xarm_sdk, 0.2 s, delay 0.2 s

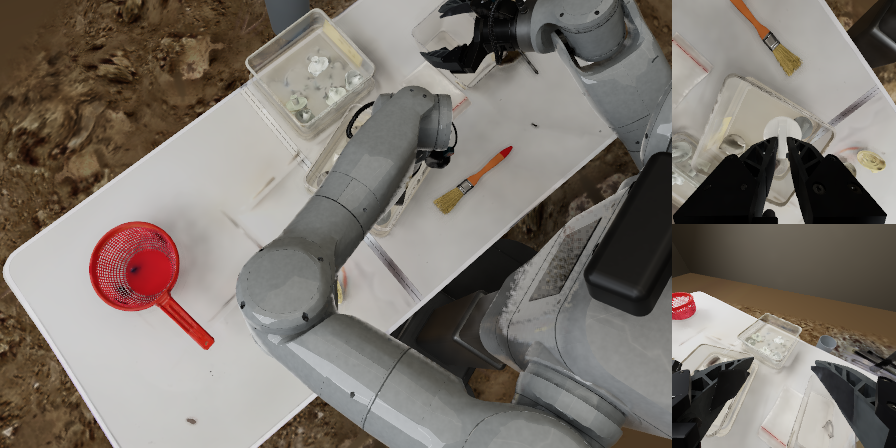R 359 -323 240, 79 16 -59, 24 -97 5, 79. L 296 -109 113, 1 0 -100, -53 85 0, 10. Camera 204 206 1060, 13 -19 -97, -82 -57 0
right.set_servo_cartesian([359.5, -323.1, 239.6, 175.1, -53.8, 17.6])
right.set_gripper_position(850)
left.set_servo_cartesian([295.5, -109.3, 112.9, -179.7, 0.2, -148.1])
left.set_gripper_position(103)

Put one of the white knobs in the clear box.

left.set_servo_cartesian([294.3, -119.9, 113.4, -179.8, 0.2, -147.7])
left.set_gripper_position(0)
